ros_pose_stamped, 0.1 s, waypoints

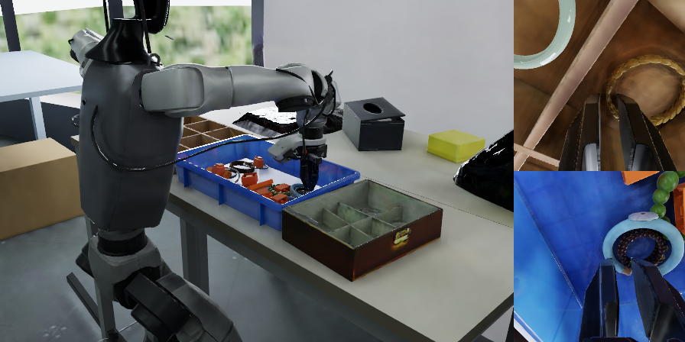R 317 -132 36, -1 -3 -100, 23 97 -3, 12. L 190 311 19, 1 -2 -100, -59 81 -2, 11. Camera -386 -800 454, 59 71 -37, 77 -64 0
right_pose: {position: {x: 0.3171, y: -0.1325, z: 0.0362}, orientation: {x: -0.117, y: -0.993, z: 0.013, w: 0.005}}
right_gripper: {position: 0.0120}
left_pose: {position: {x: 0.1897, y: 0.3112, z: 0.0186}, orientation: {x: -0.311, y: 0.950, z: -0.009, w: 0.003}}
left_gripper: {position: 0.0107}

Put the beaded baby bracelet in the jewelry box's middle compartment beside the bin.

right_pose: {position: {x: 0.3172, y: -0.1296, z: 0.0363}, orientation: {x: -0.119, y: -0.993, z: 0.008, w: 0.007}}
right_gripper: {position: 0.0117}
left_pose: {position: {x: 0.1895, y: 0.3104, z: 0.0249}, orientation: {x: -0.304, y: 0.953, z: -0.009, w: -0.002}}
left_gripper: {position: 0.0102}
